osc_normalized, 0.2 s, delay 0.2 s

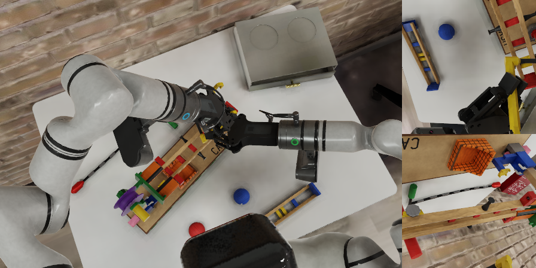R 308 -77 242, 48 81 -32, -68 58 45, 11. L 310 -114 304, -5 -58 -81, 100 -1 -6, 6. Camera 116 27 990, 25 -11 -96, -39 -92 0

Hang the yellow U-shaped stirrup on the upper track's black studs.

[-0.002, 0.000, -0.002, 0.000, 0.000, 0.000, 1.00, 0.000, 0.000, 0.000, 0.000, 0.000, 0.000, 0.40]
